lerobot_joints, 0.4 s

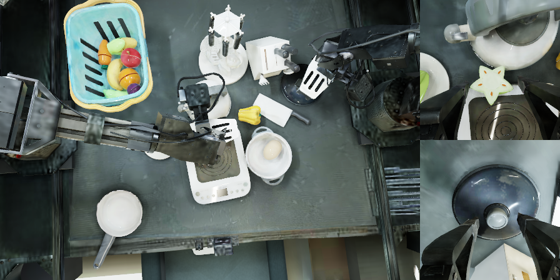R joints -23 -10 53 0 46 -162, 90 -255 33, 0 0 -100, -76 65 0, 47. L joints -11 27 -1 21 72 -118, -21 31 50, 35 4 -93, 13 -99 0, 61. Camera -133 20 733, 12 -1 -99, -8 -100 0
{"right_j1.pos": -22.9, "right_j2.pos": -10.4, "right_j3.pos": 53.2, "right_j4.pos": 0.4, "right_j5.pos": 46.3, "right_j6.pos": -162.2, "right_grip.pos": 74, "left_j1.pos": -11.5, "left_j2.pos": 27.1, "left_j3.pos": -1.3, "left_j4.pos": 21.0, "left_j5.pos": 71.6, "left_j6.pos": -117.9, "left_grip.pos": 96}

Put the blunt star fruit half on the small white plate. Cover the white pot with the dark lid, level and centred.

{"right_j1.pos": -22.7, "right_j2.pos": -10.4, "right_j3.pos": 53.3, "right_j4.pos": 0.4, "right_j5.pos": 46.5, "right_j6.pos": -161.9, "right_grip.pos": 73, "left_j1.pos": -11.5, "left_j2.pos": 27.2, "left_j3.pos": -1.0, "left_j4.pos": 21.2, "left_j5.pos": 71.7, "left_j6.pos": -118.0, "left_grip.pos": 97}
